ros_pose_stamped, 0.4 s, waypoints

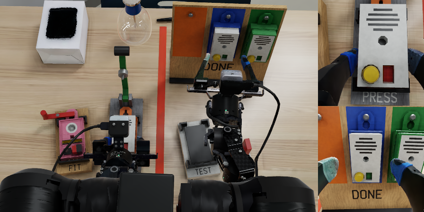R 409 -147 189, 100 -4 8, -4 -100 0, 71. L 261 84 37, 71 0 -71, 1 -100 1, 60. Camera -99 -8 1012, 42 1 -91, 2 -100 0
right_pose: {position: {x: 0.4090, y: -0.1474, z: 0.1889}, orientation: {x: 0.678, y: -0.016, z: 0.735, w: 0.014}}
right_gripper: {position: 0.0709}
left_pose: {position: {x: 0.2614, y: 0.0842, z: 0.0368}, orientation: {x: 0.924, y: 0.008, z: 0.383, w: 0.002}}
left_gripper: {position: 0.0598}

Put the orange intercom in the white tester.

right_pose: {position: {x: 0.4094, y: -0.1483, z: 0.1995}, orientation: {x: 0.695, y: -0.013, z: 0.719, w: -0.010}}
right_gripper: {position: 0.0801}
left_pose: {position: {x: 0.2606, y: 0.0842, z: 0.0456}, orientation: {x: 0.923, y: 0.007, z: 0.385, w: 0.001}}
left_gripper: {position: 0.0189}
